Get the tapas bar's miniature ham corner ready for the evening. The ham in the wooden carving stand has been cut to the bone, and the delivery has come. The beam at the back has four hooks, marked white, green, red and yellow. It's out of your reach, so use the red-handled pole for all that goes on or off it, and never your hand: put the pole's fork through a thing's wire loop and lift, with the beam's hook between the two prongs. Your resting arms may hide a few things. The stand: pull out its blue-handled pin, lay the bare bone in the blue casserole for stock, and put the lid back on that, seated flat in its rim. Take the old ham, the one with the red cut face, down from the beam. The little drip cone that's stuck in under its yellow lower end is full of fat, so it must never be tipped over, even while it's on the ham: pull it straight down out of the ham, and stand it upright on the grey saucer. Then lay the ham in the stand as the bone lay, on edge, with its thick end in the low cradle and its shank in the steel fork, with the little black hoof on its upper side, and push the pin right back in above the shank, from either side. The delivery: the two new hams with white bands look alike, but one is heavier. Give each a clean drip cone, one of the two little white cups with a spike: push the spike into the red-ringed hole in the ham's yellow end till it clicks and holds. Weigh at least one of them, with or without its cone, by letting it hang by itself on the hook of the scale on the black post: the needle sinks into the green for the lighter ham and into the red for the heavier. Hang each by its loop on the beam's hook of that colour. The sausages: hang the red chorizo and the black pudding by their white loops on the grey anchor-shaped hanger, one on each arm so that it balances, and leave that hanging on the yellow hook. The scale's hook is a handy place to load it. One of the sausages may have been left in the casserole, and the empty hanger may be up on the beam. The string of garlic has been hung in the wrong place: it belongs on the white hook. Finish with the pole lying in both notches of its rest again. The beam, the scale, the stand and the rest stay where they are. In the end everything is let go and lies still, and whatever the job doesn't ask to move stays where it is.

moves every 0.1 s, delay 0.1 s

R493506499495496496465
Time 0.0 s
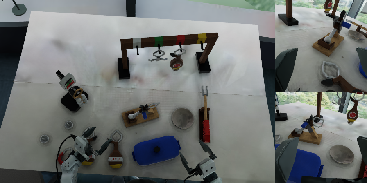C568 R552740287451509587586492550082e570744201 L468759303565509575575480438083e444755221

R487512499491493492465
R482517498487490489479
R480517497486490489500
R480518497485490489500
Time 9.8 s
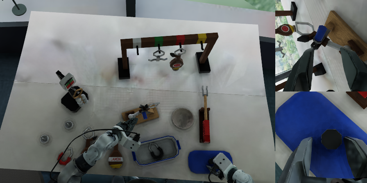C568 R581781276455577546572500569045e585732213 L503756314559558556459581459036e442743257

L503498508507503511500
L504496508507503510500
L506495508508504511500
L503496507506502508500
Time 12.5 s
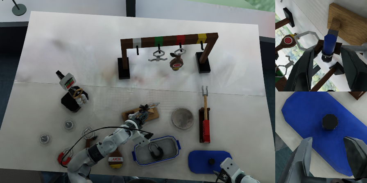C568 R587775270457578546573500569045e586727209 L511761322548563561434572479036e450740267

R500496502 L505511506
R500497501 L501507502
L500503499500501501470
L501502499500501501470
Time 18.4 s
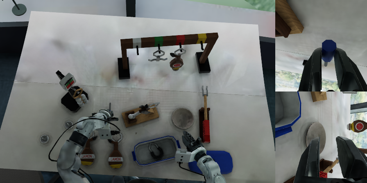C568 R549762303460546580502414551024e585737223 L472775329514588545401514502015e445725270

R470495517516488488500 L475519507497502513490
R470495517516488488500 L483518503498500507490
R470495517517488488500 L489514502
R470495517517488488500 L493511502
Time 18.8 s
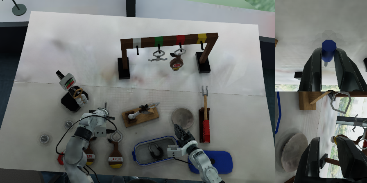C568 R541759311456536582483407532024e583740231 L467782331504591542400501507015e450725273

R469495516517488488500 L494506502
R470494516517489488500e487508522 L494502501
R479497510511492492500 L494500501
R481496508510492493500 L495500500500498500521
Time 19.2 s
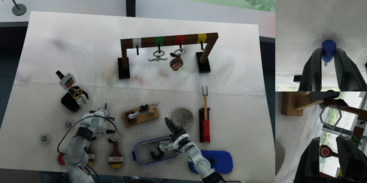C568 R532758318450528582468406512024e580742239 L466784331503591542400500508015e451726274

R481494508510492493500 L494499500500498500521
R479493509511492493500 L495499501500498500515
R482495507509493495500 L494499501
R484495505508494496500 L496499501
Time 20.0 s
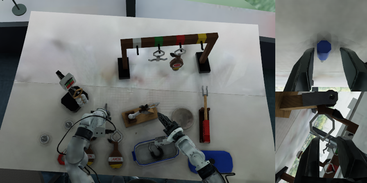C568 R526757323445522581455411494024e576743246 L465784332502591542400500506035e451726274

R486493503506495497500
R488494502505496498500
R490494500504497500500
R492493500503497500500
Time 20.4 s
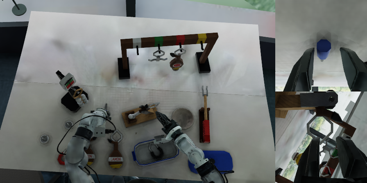C568 R524757325444521580453412490024e575743248 L465784332502591542400500506036e451726274

R492493499503497500500
R492494499502497500500
R492493500502498500500
R493495499
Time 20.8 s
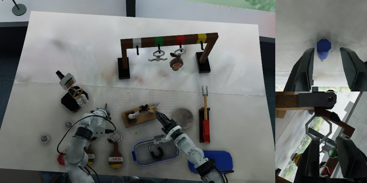C568 R524756325443520580453412489024e575743248 L465784332502591542400500506036e451726274

R496497499
R498498500
hold
hold
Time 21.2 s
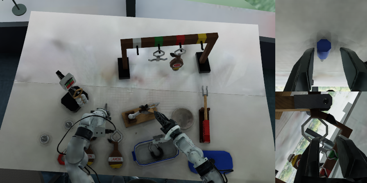C568 R522755325442520579453413487024e575743249 L465784332502591542400500506036e451726273

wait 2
R496501506 L500489494
R491502513 L500478489
R491504516501501500500 L505472486
R493507514 L508475485
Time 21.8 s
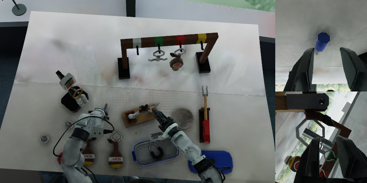C568 R520755327442519579454412486024e573743251 L463779330500590543400498505036e448724272

R494506513 L507485490
R494504513 L506494494
R494504512 L504500498
R494505510500501500500 L503500499
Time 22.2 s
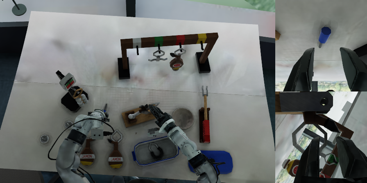C568 R517756332442518580453413486024e569743255 L464774327501590543400499506036e445722270

R496504506
R499502503
R500500501501500499476
R500499501501500500476
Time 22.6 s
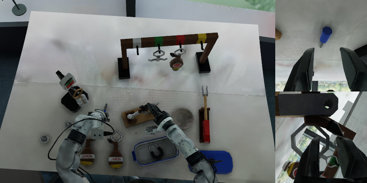C568 R516757334443519580453413487017e567744257 L464774327502590543400499506036e444722270

R500499501501500500490
R500500501500500500495
R500500500500500500495
R500500500500500500495
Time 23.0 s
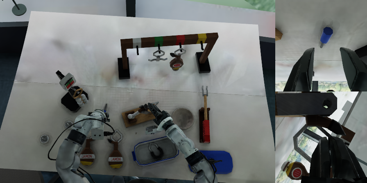C568 R516757334443518580453413486006e567743257 L465774327502590542400500506036e444722270

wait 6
R500492500
R500484500
R501478500
R500477499
R499480499
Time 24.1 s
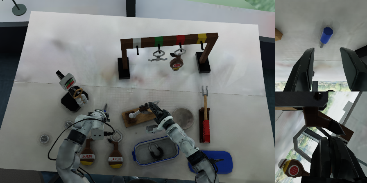C568 R516753334444519580451414487005e568742258 L465774327502591542400500506036e444722270

R499483499
R500486500
R500487500
R500488500
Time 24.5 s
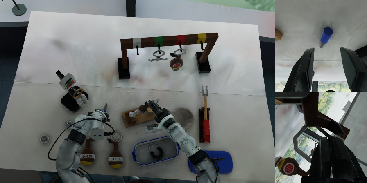C568 R516749334443519580452413487005e569741258 L465774327502591542400500506036e444722270

R500487500
R500487500
R500489500
R500493500
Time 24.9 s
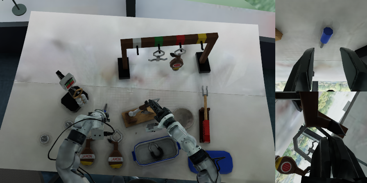C568 R516746334443519580452413487005e569740259 L465774327502591542400500506036e444722270

R500495500
R500495500
R501495500
R501495500
R500496500
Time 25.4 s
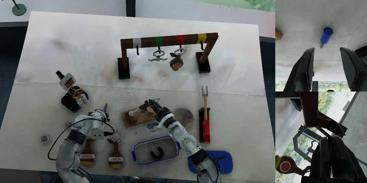C568 R516746334443519580452413487005e569740259 L465774327502591542400500506036e444722270

R500497500
hold
hold
hold
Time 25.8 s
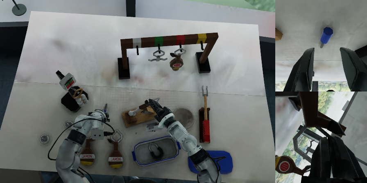C568 R516745334443518580453413486005e570739259 L465774327502591542400500506036e444722270

hold
R501492492502497497496 L509496493496496498492
R502484484503493495496 L518493486492492496492
R506477476504489493496 L526490482490489494495
R508475472503487493496 L529489481490489493500
R508477474502488494496 L526490483491490493500
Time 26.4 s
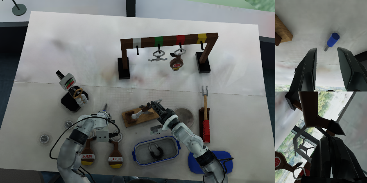C568 R518738329438519576448417478005e574735257 L470772322501594535400502496028e445723271

R517482483499487497496 L527491482490489493500
R527485492497485499496 L528491481489488493500
R529490499496488500496 L525492484491490494500
R528499510494491504496 L523493484491490494500
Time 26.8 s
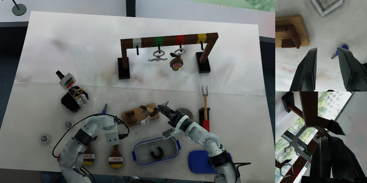C568 R525731324427522565448421468005e580726255 L478769316503597523402508482028e447723272

R528506520493494507496 L524494483490489494500e504493504
R530512524493497505496 L524495484491490494500e504490504
R528516521492499504496 L526497480488488495500
R525515518493499504496 L529499477486486494500
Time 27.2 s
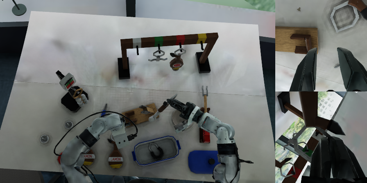C568 R533729329420518557458416467005e577720261 L486766310507599513406511469028e449722273

R518515511494501503496 L534498475486484493500
R513516505495502500496 L535499476486484492500
R507510500497501499496 L535501476486484492500e511495507
R504507501 L535503476486483492500e511493507
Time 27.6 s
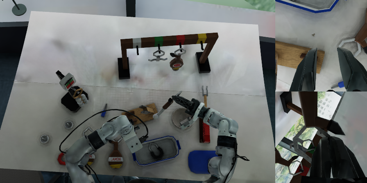C568 R537731333418517556462413470005e573717266 L497766301514599497414511450028e452723275

R502505500 L533507475485483494500
R502504501 L532510475486484494500
R501503500 L522506484491489496500
R501502500 L518506487492491497500
